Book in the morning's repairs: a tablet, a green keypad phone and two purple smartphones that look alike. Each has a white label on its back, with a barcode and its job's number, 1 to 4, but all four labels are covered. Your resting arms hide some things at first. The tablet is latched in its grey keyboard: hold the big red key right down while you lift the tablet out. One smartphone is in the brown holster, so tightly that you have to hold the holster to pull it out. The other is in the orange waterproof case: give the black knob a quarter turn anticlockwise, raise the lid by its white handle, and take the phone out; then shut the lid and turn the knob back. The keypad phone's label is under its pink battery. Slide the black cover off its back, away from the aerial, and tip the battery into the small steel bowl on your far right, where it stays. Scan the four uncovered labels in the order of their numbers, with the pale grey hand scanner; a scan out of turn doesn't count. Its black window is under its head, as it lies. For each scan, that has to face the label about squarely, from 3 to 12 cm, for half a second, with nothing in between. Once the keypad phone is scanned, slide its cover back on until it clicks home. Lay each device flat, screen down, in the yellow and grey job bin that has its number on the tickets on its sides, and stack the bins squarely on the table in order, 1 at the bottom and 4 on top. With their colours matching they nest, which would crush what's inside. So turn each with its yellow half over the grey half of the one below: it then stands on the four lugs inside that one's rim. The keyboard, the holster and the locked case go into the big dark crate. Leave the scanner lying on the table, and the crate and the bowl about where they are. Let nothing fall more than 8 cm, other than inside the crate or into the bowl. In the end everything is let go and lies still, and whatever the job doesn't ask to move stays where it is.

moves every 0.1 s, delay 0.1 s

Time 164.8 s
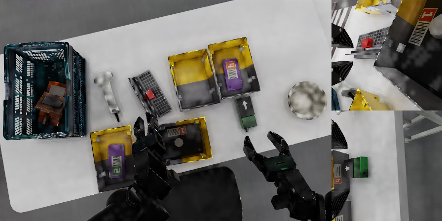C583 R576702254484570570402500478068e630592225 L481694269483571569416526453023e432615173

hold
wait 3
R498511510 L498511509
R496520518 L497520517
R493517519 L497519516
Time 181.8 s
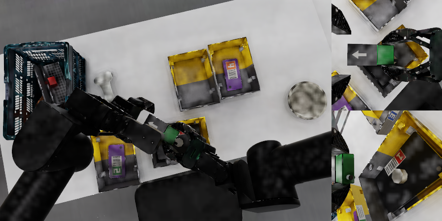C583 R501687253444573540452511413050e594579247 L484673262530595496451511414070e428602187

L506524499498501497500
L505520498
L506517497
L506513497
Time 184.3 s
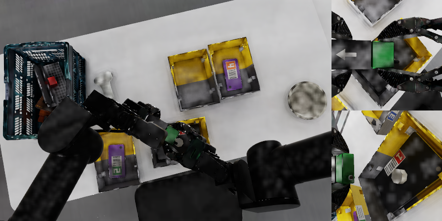C583 R501687253445573540452511413050e594579247 L487688263534594492450511414052e435606190

R505499497 L486502509
R505500497 L488501508
R505500497 L489501507
R506500497 L487502508
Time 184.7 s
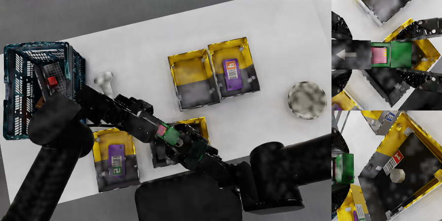C583 R502686252444573540452510413050e595579247 L481689266533594492450511414052e436605192

R504500498 L493500505
R504500499 L496500505
R504500499 L496500505
R504500499 L494500505
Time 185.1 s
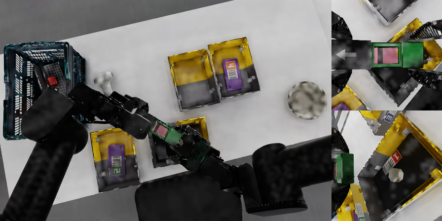C583 R504686251444573540452510413050e596579246 L478690267533594492450511414052e437603194

R504500499 L493500505
R505501499 L494500505
R505501499 L495499505
R504502499 L498498504
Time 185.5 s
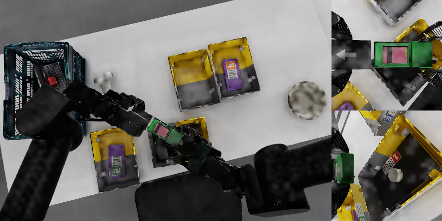C583 R504686251444573540452510413050e597578246 L475690269533594492451510414052e438603196

R503501499 L501498503
R503501500 L502499501
R503502500 L502499501
R502502500 L501499501
R502501500
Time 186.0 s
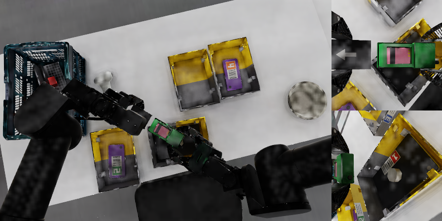C583 R505686251444573540452510413050e597578246 L475690269533594492451510414052e438602196

hold
hold
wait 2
R515500503502500497490 L491493495500498500490
R530500507504500494490 L482486490500496501490
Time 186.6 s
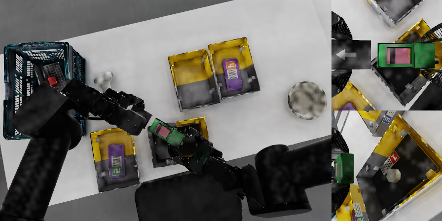C583 R506686251445573540452511413050e598578246 L475690269533594493451511414052e437602196

R537501508505501492490 L476483487500495501490
R524500505503501495490 L488489491
R522500503503500496490 L486494484499495501490
R529499506504500494490 L482495475498492502490
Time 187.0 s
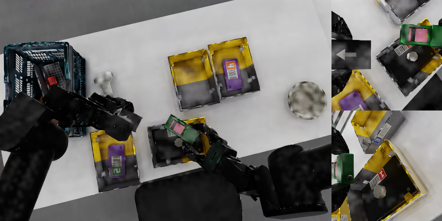C583 R518686254452575545452520415050e602574246 L467684266533594495456511411052e428601188

R536501507505500493490 L476494470498491502490
R524499505504500496490e514496496 L486495478499495501490
R526501504503501495490e514497496 L484497479499495501490
R529500506504501494490 L480497476499492501490
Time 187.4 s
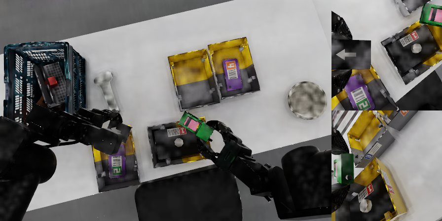C583 R530686256458576550454530416050e607572245 L459682256531595497466508406052e420601177

R534500507505501493490 L473497473499490502490
R523500504503500495490 L484498481499494501490
R524500504503500495490 L484500482499495501490
R530499506504500494490 L478502480499493501490
